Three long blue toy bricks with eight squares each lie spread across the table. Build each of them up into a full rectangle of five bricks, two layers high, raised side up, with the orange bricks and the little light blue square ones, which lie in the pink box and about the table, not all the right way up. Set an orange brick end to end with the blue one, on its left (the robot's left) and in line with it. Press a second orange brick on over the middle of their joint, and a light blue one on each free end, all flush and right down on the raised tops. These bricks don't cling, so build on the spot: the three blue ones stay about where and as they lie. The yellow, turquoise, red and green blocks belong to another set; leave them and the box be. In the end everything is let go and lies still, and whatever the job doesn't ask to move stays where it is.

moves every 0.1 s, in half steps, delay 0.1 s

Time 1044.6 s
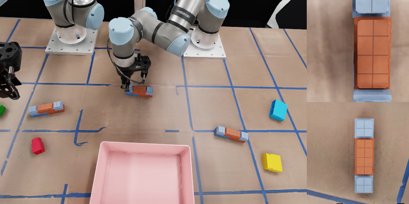C560 R390636334500600500526500403049 L482670363500600500494500400031

L500514503
L500514503
L500512503
L500512503
L500512503
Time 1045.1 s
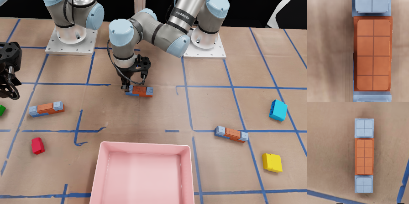C560 R390636334500600500526500403049 L482671363500600500494500400031

L500510503
L500510503
L500508503
L500506503
L500506503
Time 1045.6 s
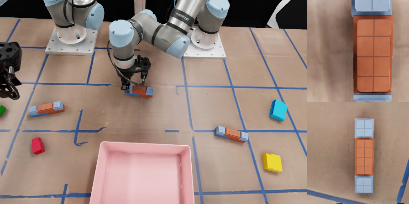C560 R390636334500600500526500403049 L482672363500600500494500400031

L500504503
hold
hold
hold
hold
L500500500501500499519
